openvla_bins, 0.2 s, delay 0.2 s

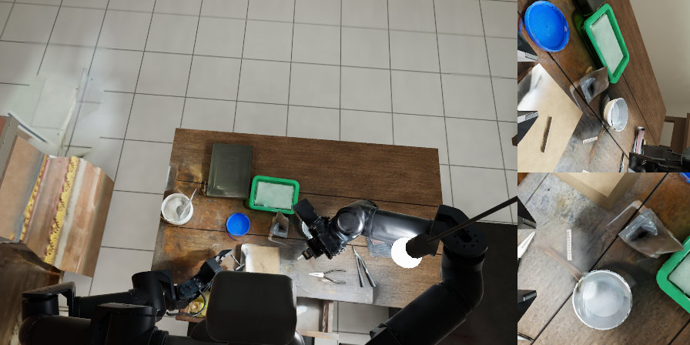R 178 237 1235, -2 35 94, 84 -50 20, 60. L -74 275 1251, 66 -33 67, 63 73 -26, 49. Camera 1348, 1 -36 -93

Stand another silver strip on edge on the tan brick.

128 128 128 128 128 128 144 134 135 128 134 141 133 103
